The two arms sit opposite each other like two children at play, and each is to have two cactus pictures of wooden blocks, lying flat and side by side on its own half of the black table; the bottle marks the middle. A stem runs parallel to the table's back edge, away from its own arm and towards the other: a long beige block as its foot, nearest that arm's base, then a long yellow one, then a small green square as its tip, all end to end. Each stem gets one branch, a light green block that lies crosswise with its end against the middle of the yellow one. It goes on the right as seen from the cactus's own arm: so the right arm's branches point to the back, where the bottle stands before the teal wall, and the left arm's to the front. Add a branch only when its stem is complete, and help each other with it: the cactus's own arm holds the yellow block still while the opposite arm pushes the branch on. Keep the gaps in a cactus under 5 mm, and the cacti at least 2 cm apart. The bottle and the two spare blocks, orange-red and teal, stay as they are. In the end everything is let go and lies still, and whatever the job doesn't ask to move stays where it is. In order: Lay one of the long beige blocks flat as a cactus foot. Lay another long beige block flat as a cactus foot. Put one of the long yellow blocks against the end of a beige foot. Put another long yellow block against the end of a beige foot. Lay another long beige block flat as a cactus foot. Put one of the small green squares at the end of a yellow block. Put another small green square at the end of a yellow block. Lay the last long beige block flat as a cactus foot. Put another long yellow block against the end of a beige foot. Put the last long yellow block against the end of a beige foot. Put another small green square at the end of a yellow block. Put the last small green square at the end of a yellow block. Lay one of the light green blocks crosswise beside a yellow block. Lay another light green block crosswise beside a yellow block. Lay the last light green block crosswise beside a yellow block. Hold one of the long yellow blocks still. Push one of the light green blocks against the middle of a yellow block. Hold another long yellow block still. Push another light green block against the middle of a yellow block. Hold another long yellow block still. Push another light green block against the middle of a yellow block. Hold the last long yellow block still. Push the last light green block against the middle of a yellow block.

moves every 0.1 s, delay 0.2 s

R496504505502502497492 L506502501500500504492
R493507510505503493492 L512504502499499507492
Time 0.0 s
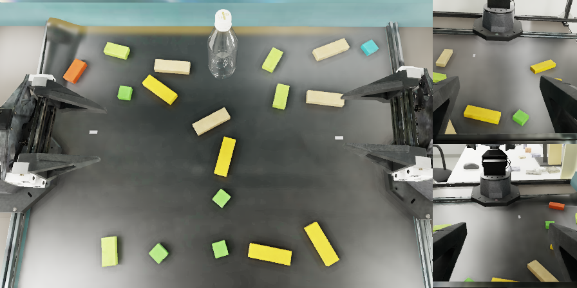C574 R543600288400503507507500600066 L459603284599511498498496400066

R489512518508506488484 L521506504498498512484
R486510524510507486484 L527507506497497515484
R485512528510507485488 L529508507496497516488
R485513530510507484500 L529509508496496517495
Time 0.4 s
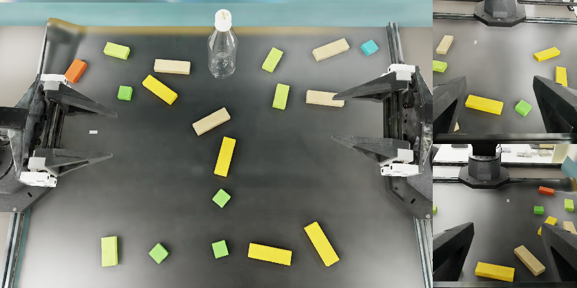C574 R540606293402516513511490599048 L465606285597524499500495400049

R487514531510506483500 L529511508496496517500
R489514532510505483500 L529512509496496516500
R491515533509505482500 L527513510496496516500
R492515533509504482500 L526514511496496516500
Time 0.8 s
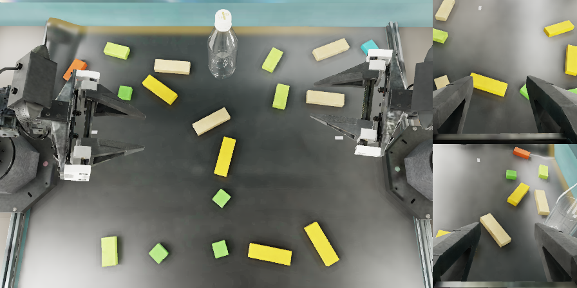C574 R536616305411539524514473595044 L476613288588548502507491401044

R495516534507503482500 L525515511496495516500
R497516535506503482500 L524516511496495516500
R497508523502502490500 L516508508498497509500
R499508522502502490500 L514508508498497509500
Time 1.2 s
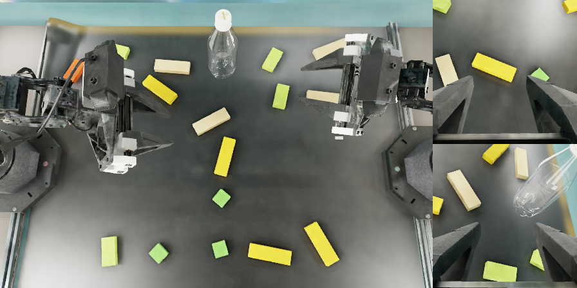C574 R535624315423556531509461592044 L483620292576564504514490401044

R500511526503501487500 L517511510497496511500
R500507522502501489500 L514507508497496508500
R502508524502501489500 L513509510497496508500
R503512526502500486500 L515511510497496510500
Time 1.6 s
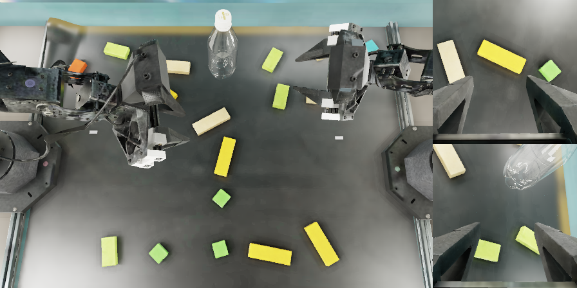C574 R536630323434567533503458591044 L488627295566575505519489402044

R503508523502500489500 L512508509498496508500
R506510524500500489500 L511509509498495509500
R507512526500499487500 L512513510497495510500
R506508523500500490500 L511510510498496508500
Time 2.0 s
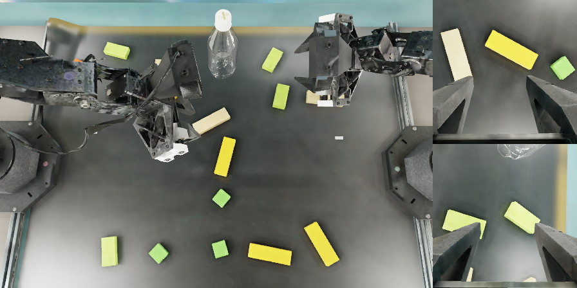C574 R538637330446577533494458590044 L491633298556583505524490403044

R509510523499500489500 L510510511498496508500
R511513525498498487500 L511512511497495510500
R510510522498499489500 L509510510498495509500
R512510523497499489500 L508510511498495509500
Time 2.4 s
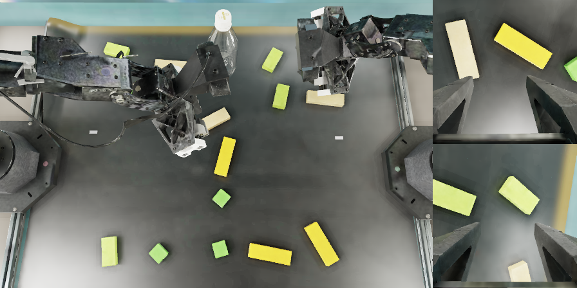C574 R543646339462588529484463591044 L495642302541591505531491405044

R514513524496497487500 L508513511498495510500
R512510520496498490500 L507510510498495508500
R515510521495498490500 L506512511498495508500
R518513521494497489500 L506513512498494509500
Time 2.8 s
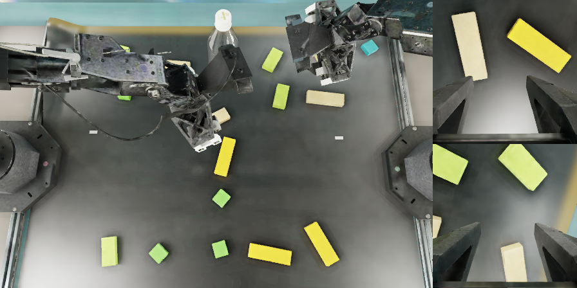C574 R548652345475594523476471593044 L496649305529596504536493407044

R515510518495498491500 L505510511498495508500
R516509517494498492500 L504509510498495508500
R514507515494497492500 L504508510499496507500
R514506514494497493500 L504506509499496506500
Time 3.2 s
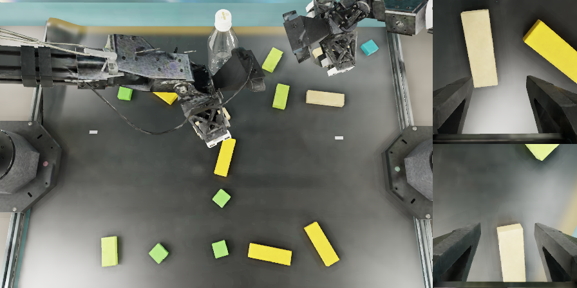C574 R556660351489599513468484593044 L497658309514599502541496409044

R512503513495498495500 L504503507499496505500
R509501510496498497500 L503500506499496503500
R507499508497499498500 L503498505499497502500
R505497507498499499500 L503496505500497501500
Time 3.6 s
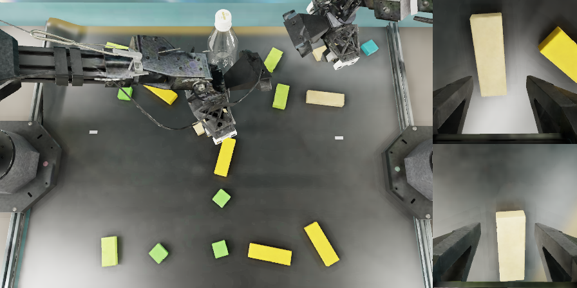C574 R560664354497600506464494593044 L497663311506600501544499410044

R503496507498499499500 L503495503500497501500
R503496506 L504494503500498501500
R504496506499499500500 L504494503
R503495506499499500500 L503494505500498500500
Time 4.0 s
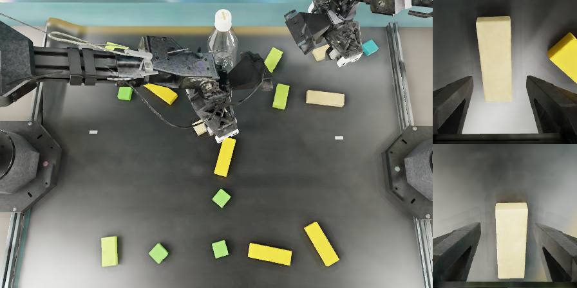C574 R563667356500600501463499593044 L497665312501600500546500411044

R502494506 L504492503
R500493505 L504490503
R498491504 L504489501
R497490503 L504488501
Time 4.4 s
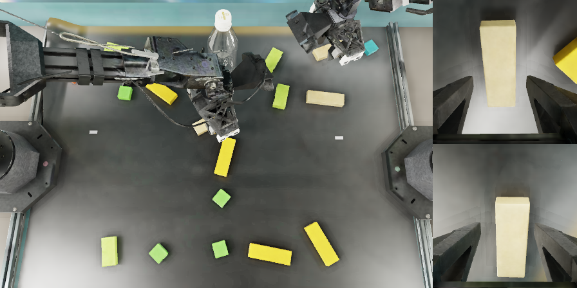C574 R565668356502600499462502593044 L496667313499600500547500411044

R497490503 L504488501
R497490503 L504488501
R497490503 L504489501
R497491503 L504489500
R498492502 L503491501
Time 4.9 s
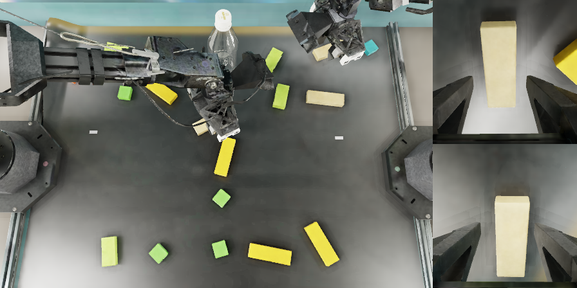C574 R565668357502600499462502593044 L497667313499600500547500412044

R498493502 L502494500
R499496502 L500498501
R500498501
hold
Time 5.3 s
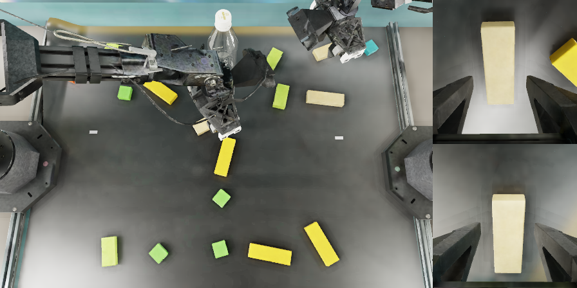C574 R564666357501600500462500593044 L497664313501600500547500412044

hold
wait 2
R500504500499500499500 L499506500
R500508500 L499510500500499501500
R500511499 L499512499
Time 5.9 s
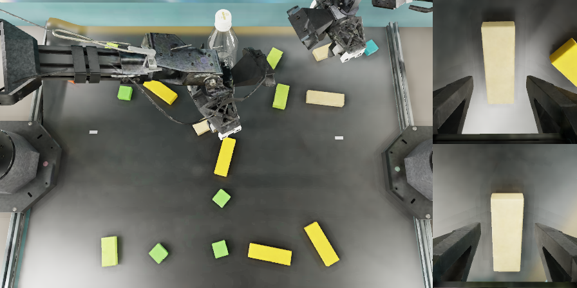C574 R564666357500600500462500593044 L498664313501600500547500412044

R500512499 L497515499
R501514498 L497517499
R501515497 L495520499500500503500
R501514497 L494521498500500503500
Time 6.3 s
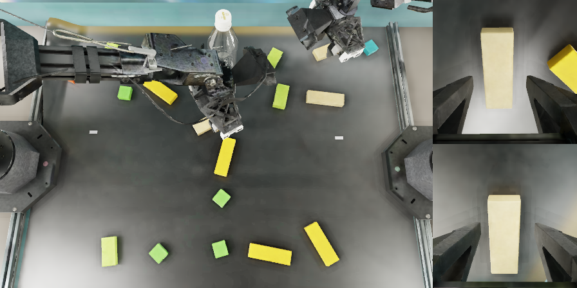C574 R564667358500600501462499593044 L499665314503600501548499413044

R502513496 L494520498499500503500
R503512496 L494516498499501503500
R503511495 L494513498499501503500
R503510494 L494513498499501504500
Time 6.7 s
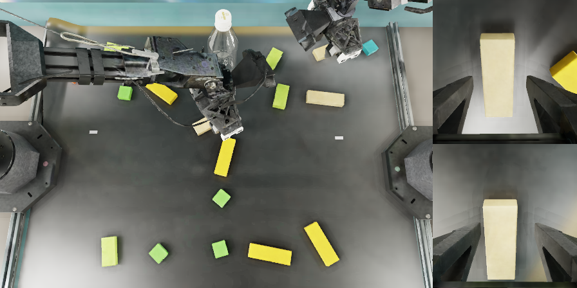C574 R563668359500600501462499593044 L499667314503600501549499413044

R503509494 L494512498500501503500
R504509495 L494512499500501503500
R503508495 L496508499
R502504498 L498505499
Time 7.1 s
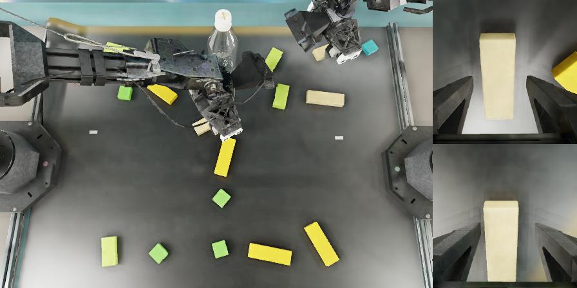C574 R564670358500600500462500593044 L498669314502600501549500413044

R501502499 L498503499
hold
hold
hold
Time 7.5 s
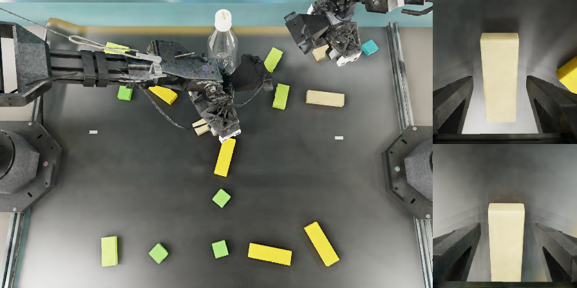C574 R564671357501600499462501593044 L497671314501600501549500413044

hold
R500500500501500500492 L500500500500500500492
R500500500500500500492 L500500499499500500492
R500500500500500500484 L500500499499500500484
R499500500500500500484 L500500499500500500484
R500500500501500500484 L500500500500500500484
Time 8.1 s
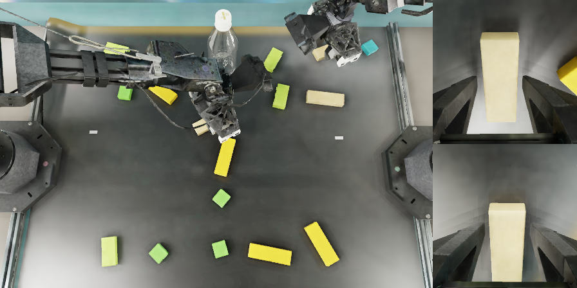C574 R564671357501600500462501593031 L497671313501600500548500412032

R500500500500500500484 L500500500500500500484
R500500500500500500492 L500500501500499500492
R500500500500500500492 L501499500500500500492
R500490500500500500492 L500488500500500500492
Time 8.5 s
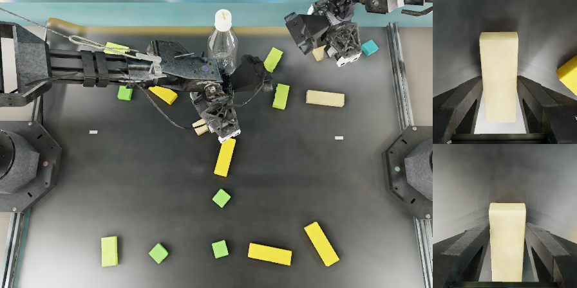C574 R564671357501600500463501593027 L497671313501600500548500412027

R500480500 L501476500
R497474491501502500490 L494472495500502500490
R493472485502504502490 L490470490501505498490
R490479472502505502490 L481476482501508497490
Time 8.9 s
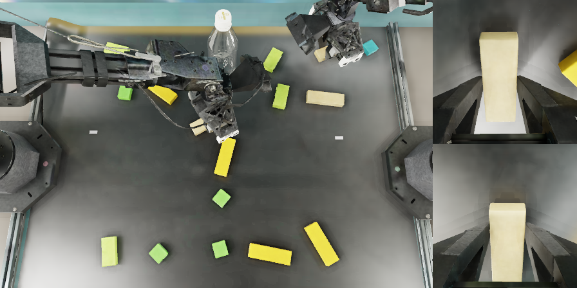C574 R565667355503600498465502594027 L495667313498600500547501412027

R489487462501505501490 L473484475500510498490
R489489459501505501490 L471488473500510498490
R489492458501505501490 L470491473500509498490
R490495459501506501490 L470492473500509498490
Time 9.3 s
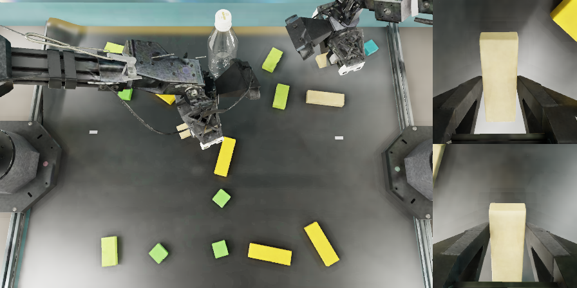C574 R562663343503600499473502596027 L485663305499600500538501408027

R490496460501505502490 L470494474500509498490
R491497459501505501490 L470496474500510498490
R490497459501505501490 L469497473500510499490
R491497459501505501490 L469497473500509499490
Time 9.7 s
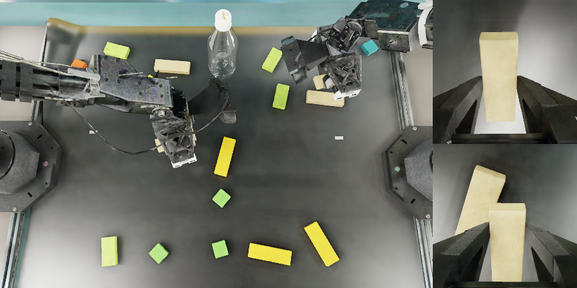C574 R560662330503600499480501598027 L475662297500600500529500404027

R491497460501505501490 L469498473500509499490
R491497459500505501490 L468498473500509499490
R491498459500505501490 L469499474500509499490
R491499459501505502490 L468501474500509500490
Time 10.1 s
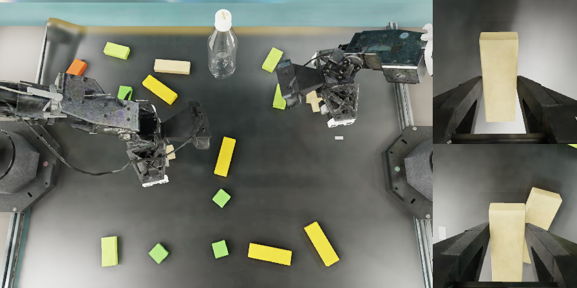C574 R557662316503600500488501599027 L464661288500600500519500402027

R491501459501505502490 L468503474500509500490
R491502460500504501490 L468504475500509500490
R494501474 L480502484500506500490
R495503478500503501490 L483505486500505500490
